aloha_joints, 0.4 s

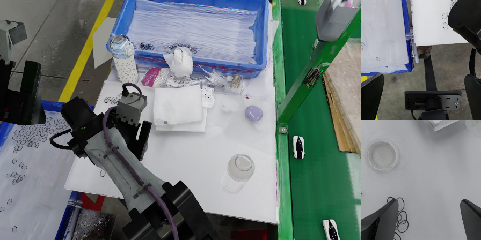R joints 53 132 111 -52 38 59, 362 122 75, 64 -18 -75, -22 -98 5, 67. L joints 12 85 110 -88 6 10, 269 274 319, 47 -1 -88, 0 -100 1, 87. Camera 91 -73 728, 49 12 -87, 23 -97 0
[0.210, 1.484, 1.924, -1.537, 0.108, 0.178, 1.00, 0.929, 2.306, 1.944, -0.905, 0.665, 1.025, 0.77]

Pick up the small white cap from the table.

[0.210, 1.484, 1.924, -1.537, 0.108, 0.178, 1.00, 0.916, 2.507, 2.289, -0.947, 0.616, 0.917, 0.76]
